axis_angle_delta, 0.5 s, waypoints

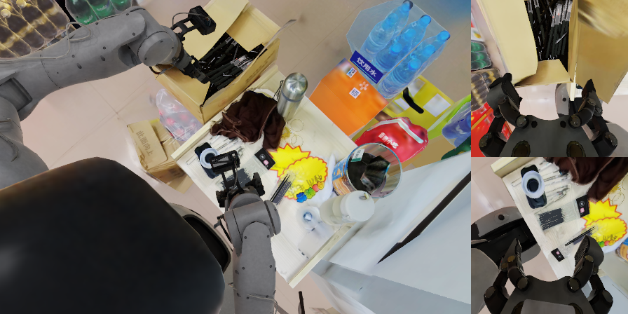R 288 31 139, 19 38 -90, 90 -44 0, 109. L 428 349 203, 35 -3 -94, -7 -100 0, 120. Camera 217 -46 1083, 13 15 -98, 72 -70 -1

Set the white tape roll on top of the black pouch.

right position: -0.2 -4.2 1.6; rotation: -0.96 -0.23 -0.15 0.6; gripper: 12.1
left position: 0.0 0.0 0.1; rotation: 0.26 0.15 0.95 0.4
